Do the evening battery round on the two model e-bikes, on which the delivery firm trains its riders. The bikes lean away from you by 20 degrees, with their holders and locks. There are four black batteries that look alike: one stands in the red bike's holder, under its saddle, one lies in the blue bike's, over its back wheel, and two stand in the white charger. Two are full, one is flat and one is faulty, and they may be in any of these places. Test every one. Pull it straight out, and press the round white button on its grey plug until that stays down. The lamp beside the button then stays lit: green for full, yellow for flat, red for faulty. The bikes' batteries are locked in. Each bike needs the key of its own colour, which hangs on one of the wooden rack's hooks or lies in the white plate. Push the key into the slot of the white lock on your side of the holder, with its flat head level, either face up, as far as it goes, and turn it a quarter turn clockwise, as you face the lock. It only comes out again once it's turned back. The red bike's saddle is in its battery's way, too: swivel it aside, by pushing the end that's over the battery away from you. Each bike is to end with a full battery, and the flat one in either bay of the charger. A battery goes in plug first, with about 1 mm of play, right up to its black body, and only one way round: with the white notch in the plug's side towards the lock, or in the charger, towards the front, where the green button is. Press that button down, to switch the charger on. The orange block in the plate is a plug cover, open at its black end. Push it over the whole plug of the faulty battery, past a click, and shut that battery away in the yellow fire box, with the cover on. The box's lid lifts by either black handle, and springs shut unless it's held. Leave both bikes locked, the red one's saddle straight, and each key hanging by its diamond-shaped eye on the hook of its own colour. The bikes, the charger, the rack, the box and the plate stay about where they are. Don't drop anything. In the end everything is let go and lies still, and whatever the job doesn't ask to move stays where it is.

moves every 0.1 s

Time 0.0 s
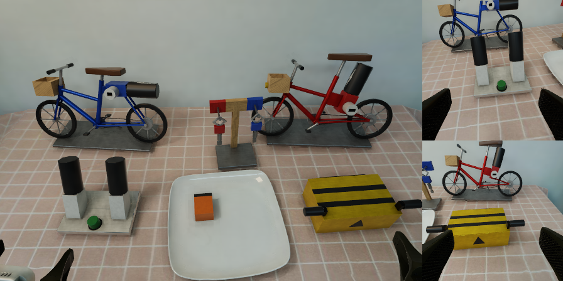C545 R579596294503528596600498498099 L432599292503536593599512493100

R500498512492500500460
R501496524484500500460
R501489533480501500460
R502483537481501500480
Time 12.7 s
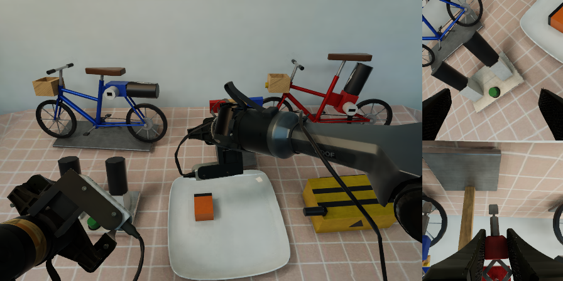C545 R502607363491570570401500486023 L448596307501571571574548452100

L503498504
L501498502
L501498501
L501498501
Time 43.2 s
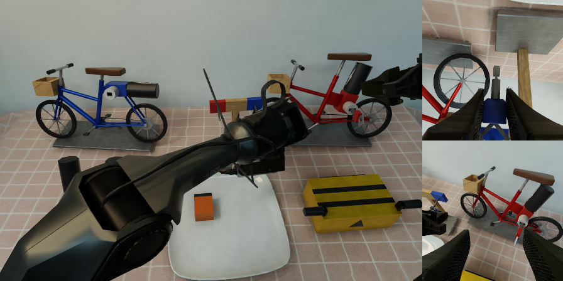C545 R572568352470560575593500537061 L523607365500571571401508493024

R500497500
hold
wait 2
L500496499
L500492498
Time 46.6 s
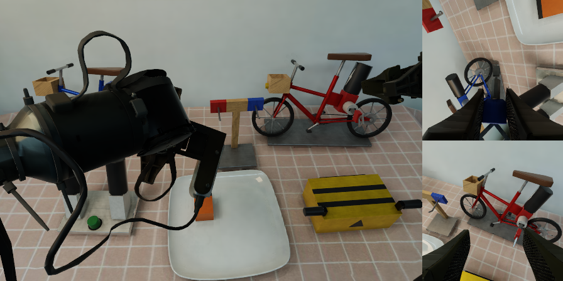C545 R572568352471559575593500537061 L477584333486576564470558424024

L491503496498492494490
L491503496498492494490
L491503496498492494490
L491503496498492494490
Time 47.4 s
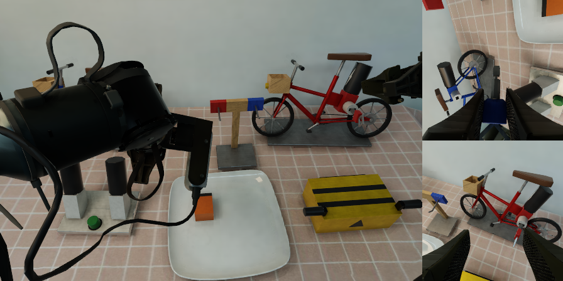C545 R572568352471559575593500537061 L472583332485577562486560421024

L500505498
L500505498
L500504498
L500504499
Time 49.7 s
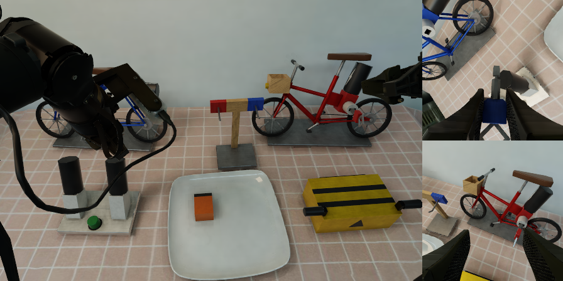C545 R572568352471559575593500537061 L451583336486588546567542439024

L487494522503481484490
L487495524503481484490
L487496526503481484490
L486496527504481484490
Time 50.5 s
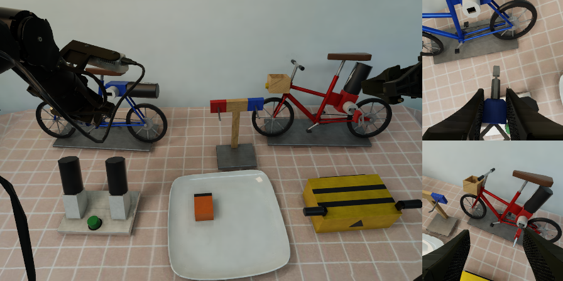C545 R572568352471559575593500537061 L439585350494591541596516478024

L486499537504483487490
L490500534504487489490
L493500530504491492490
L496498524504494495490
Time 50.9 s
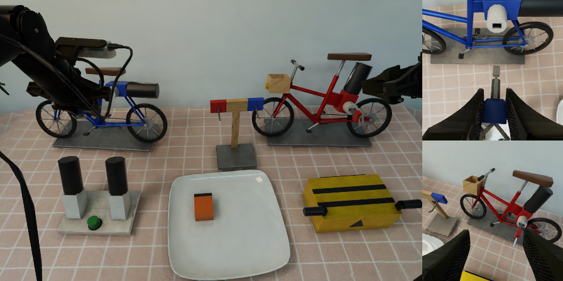C545 R572568352471559575593500537061 L435588359498592540600505493024

L499498521504497497490
L501497519504499498490
L501497517504500499490
L501497516504500499490
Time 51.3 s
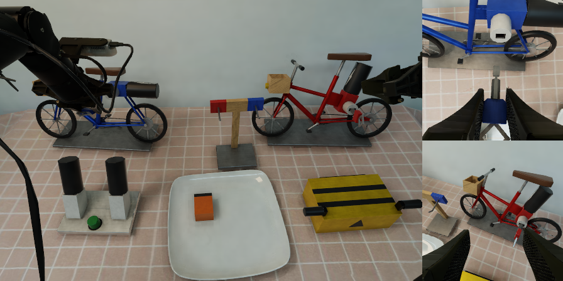C545 R572568352471559575593500537061 L435590363499592540600504495024

L501496515504500500490
L501496516504500500490
L502496516504500500490
L501495513504500500490
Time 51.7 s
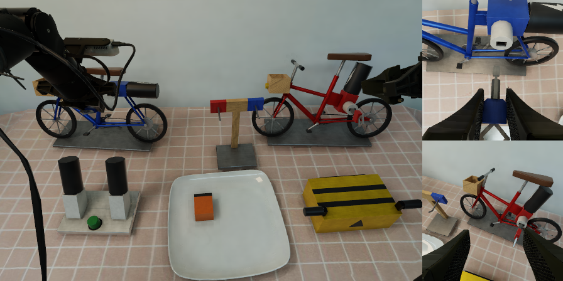C545 R572568352471559575593500537061 L435591366499592540600503496024

L501494510504500500490
L501493508504501500490
L501492507504501500490
L501492507504501500490
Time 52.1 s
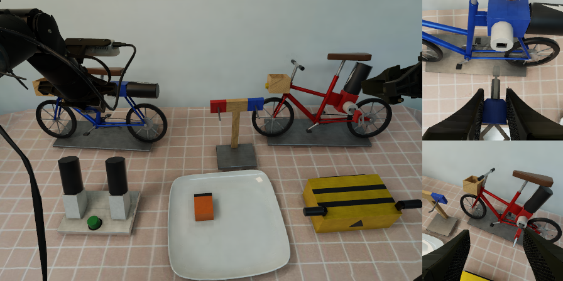C545 R572568352471559575593500537061 L435591366499592540600503496024

L501492507504501500490
L501493506504501500490
L501495504
L501497502
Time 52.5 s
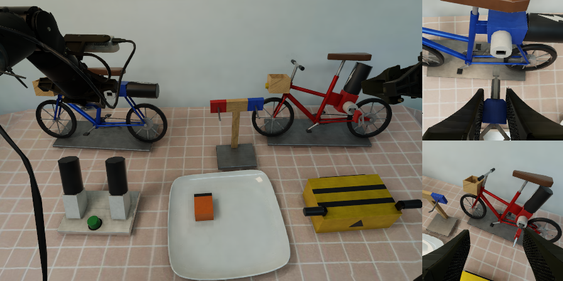C545 R572568352471559575593500537061 L435590368499590543600503496024

L501498500
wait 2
L502498502
L504497504501500501490
L505497505
L504501505501499501490
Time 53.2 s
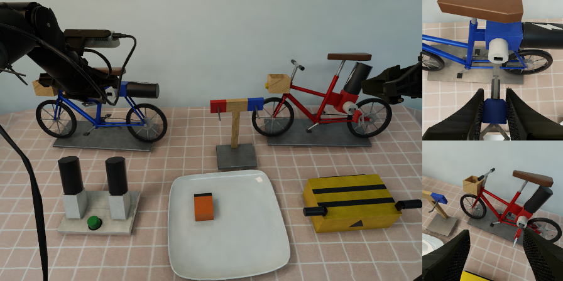C545 R572568352471559575593500537061 L436588370499589545600503495024

L502504505
L501505505
L500505505
L500504504
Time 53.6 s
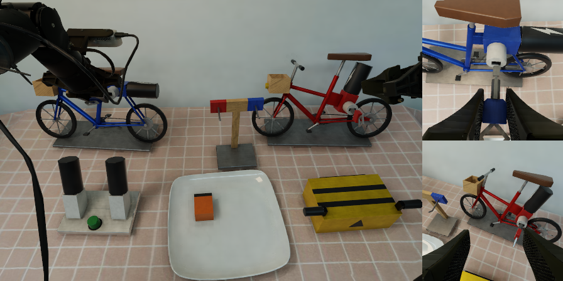C545 R572568352471559575593500537061 L437588371499589546600503496024

L500504502
L500504501
L499504500
L499504500
L499504500
L500503500
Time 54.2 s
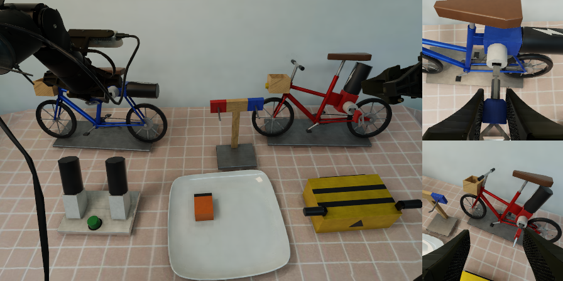C545 R572568352471559575593500537061 L437589372499589545600503496024

L500502500
hold
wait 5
L500501501
L500502503
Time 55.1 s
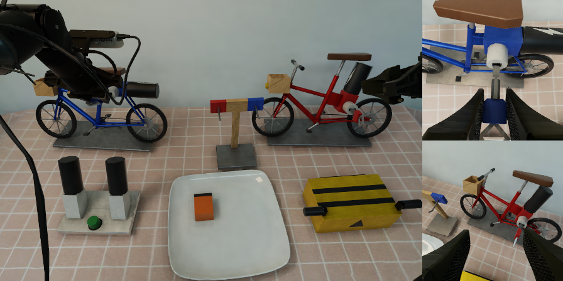C545 R572568352471559575593500537061 L437589372498589545600504497024

L501502503
L501502503
L501502502
hold
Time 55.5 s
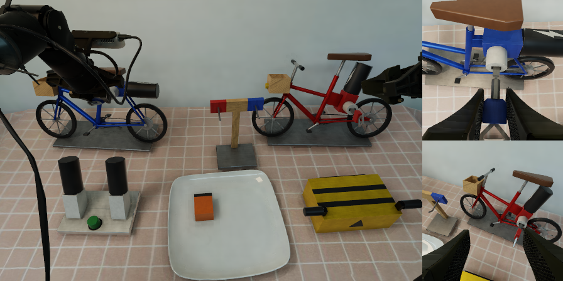C545 R572568352471559575593500537061 L437590373498589545600504497024

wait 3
L500500501
L500500502
L500501504
L500501506
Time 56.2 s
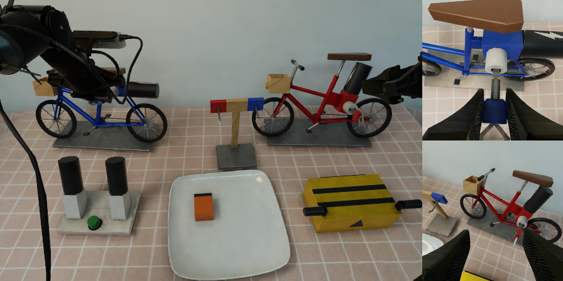C545 R572568352471559575593500537061 L437591374498589545600504496024

L500502507
L500501507
L500501506
L500501505
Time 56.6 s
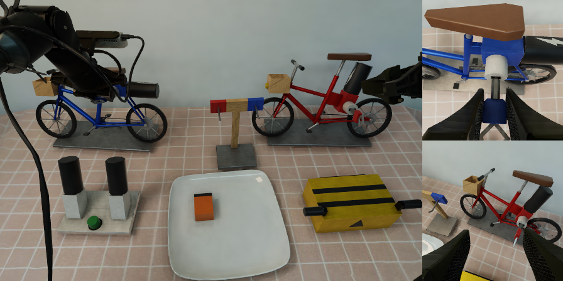C545 R572568352471559575593500537061 L437591376498589545600504496024

L500500503
hold
hold
hold
L499499500501503507490
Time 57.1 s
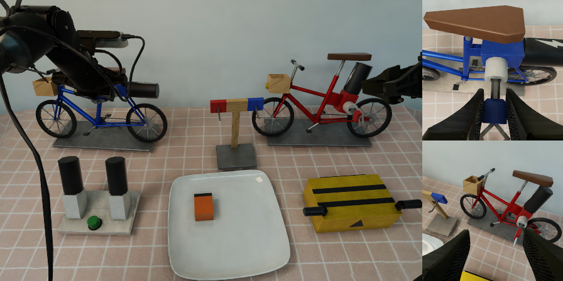C545 R572568352471559575593500537061 L437592377498589545600504496024

L499499500502506515490
L499499500502508520490
L499499500503508522490
L499499499503508522490
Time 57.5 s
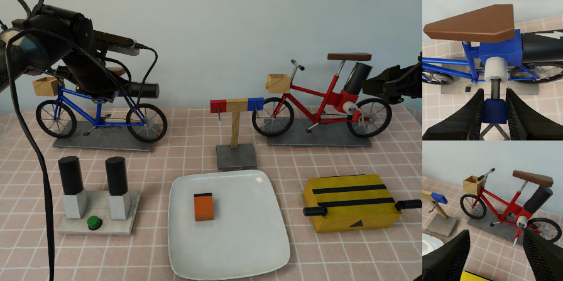C545 R572568352471559575593500537061 L437592377483587547596525488024

L498498498503509523490
L498497499503509523490
L498497499502509523490
L498497499502509522490
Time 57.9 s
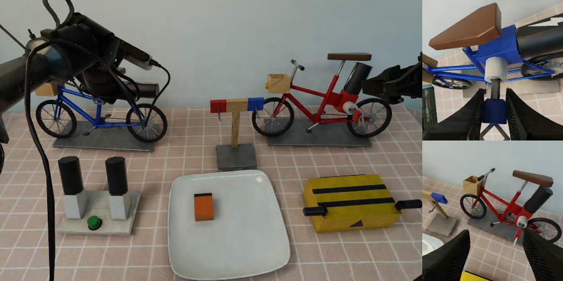C545 R572568352471559575593500537061 L437592377467579551585549479024

L498498499502509522490
L498498499503508523490
L498497499503508523490
L498497499503508523490
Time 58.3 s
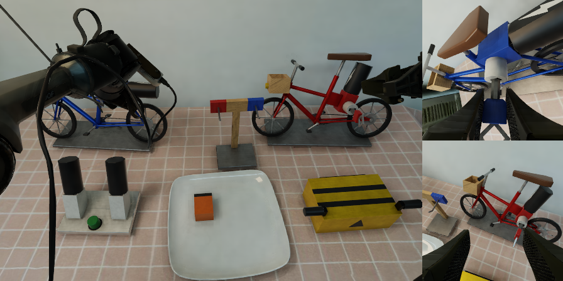C545 R572568352471559575593500537061 L437591377455569556570567474024

L498497499503509523490
L498497499502509523490
L498497499502509523490
L498497499502508523490
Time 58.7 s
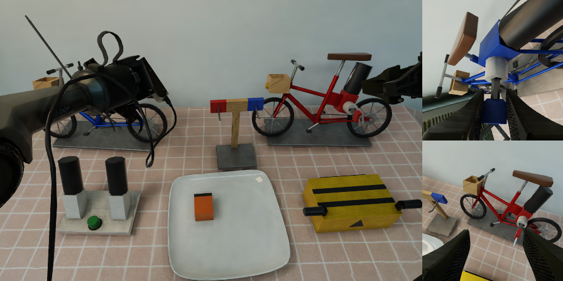C545 R572568352471559575593500537061 L437591377446556563548582469024

L498497500503508523490
L499497500503509523490
L499497500503509524490
L499497500503508524490
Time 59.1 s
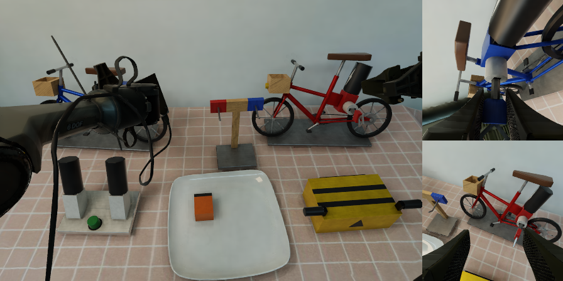C545 R572568352471559575593500537061 L437591377441538571521592467024

L499497500503508524490
L499497500503508524490
L499497500503508524490
L499497500502506517490
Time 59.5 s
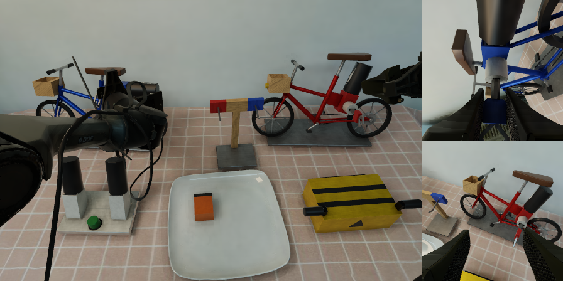C545 R572568352471559575593500537061 L437591377441522577495595469024

L499497499501503510490
L499498499501501504490
L498498499
L498498499
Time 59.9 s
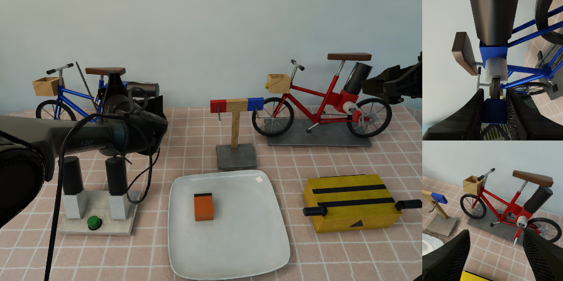C545 R572568352471559575593500537061 L437591377441519579490595469023

L499498499
L498498499
L499498499
L499498499
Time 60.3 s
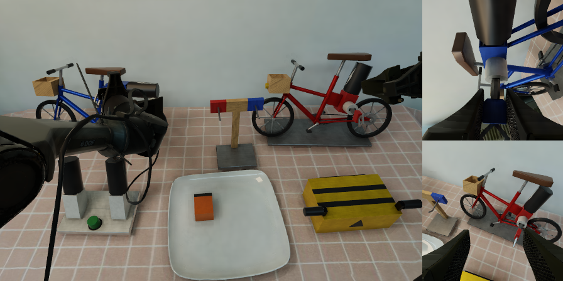C545 R572568352471559575593500537061 L437591377442518579489595470023

L499498499
L499498499
L499498499
L499498500
L499498499
L499498499
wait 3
R507502514501505500460 L499499500500500500539
R513504528502510501460 L499499500500500500539
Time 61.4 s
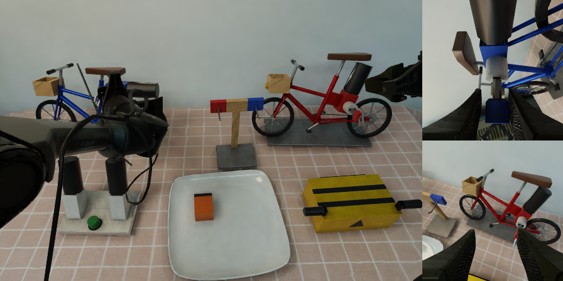C545 R572567352471559576593499536048 L436591377441518579488595470029

R518505539503514501460 L499500500500500500532
R515506530501511501472 L501501501499500499513
R515507531501511500486 L501502501
R516507535501512500500 L501502501
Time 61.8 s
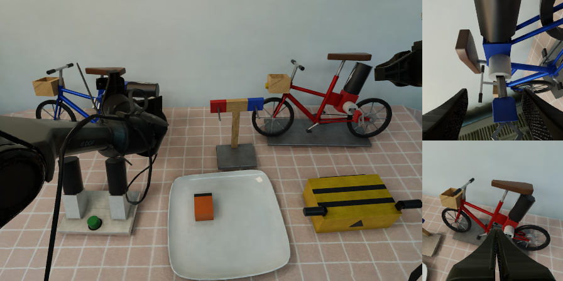C545 R578569364482557580598500522000 L436590377441517579487595471061

R519507541502515501500 L501503501
R515507530502511501500 L501503500
R515507530502511501500 L501503500
R516507534502512500500 L501502501
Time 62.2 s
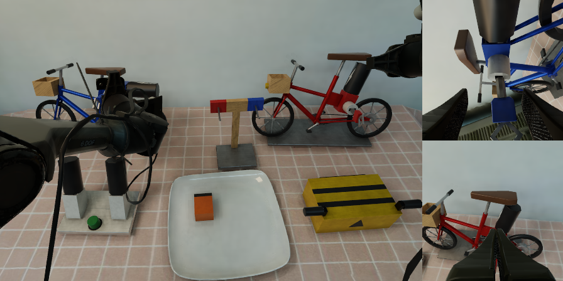C545 R582571373491555583599500510000 L436590377441517578488595470061

R519506541503515500500 L500502501
R514505530502511500500
R508504516501506500500 L503498489
R503503506 L506495479
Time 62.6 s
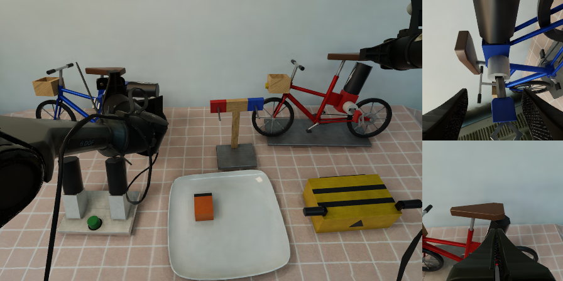C545 R586572382502554584600500497000 L437590376441518579488595469061

R501502503 L509490467500501500500
R501502503 L509485461500501499500
R501502503 L505488471
R501502503 L511491482500501498491
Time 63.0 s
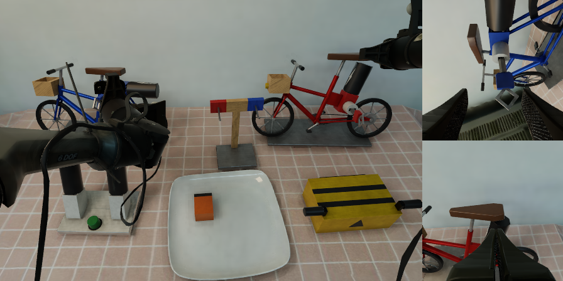C545 R586573383502554584600500497000 L441585367444519580489595470059

R500501502 L518495491498503497491
L525502504498504497494
L529507517498505496500
L530511524498506495500
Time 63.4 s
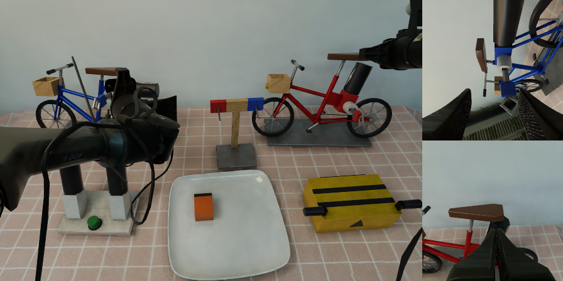C545 R587573383503554584600500497000 L448584369448522582493595470053

L523514519497505497500
L520515516497504498500
L518514514498503498500
L517513513498503498500
